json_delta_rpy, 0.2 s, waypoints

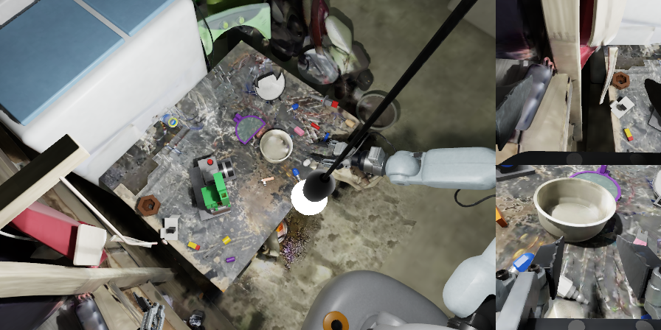R 509 -445 93, 89 11 -45, 19 -97 14, 44. L 659 217 439, 82 -11 -56, -15 -99 -1, 92. Camera 483 17 1099, 17 -28 -94, -85 -53 0

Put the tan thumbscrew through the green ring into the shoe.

{"right": {"position": {"x": -14.0, "y": -19.6, "z": -6.4}, "rotation": {"roll": 0.5, "pitch": 0.3, "yaw": -2.3}, "grip": 0.49}}
